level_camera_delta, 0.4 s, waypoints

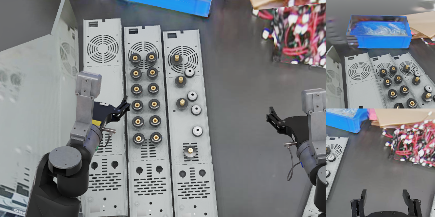R 295 952 330, -7 60 80, 99 -1 10, 70. L -129 949 361, 19 59 78, 97 -1 -22, 70. Camera 1097, 0 94 33, 100 0 0

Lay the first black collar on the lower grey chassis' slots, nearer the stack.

R477500498492485494500 L480490501500495500500
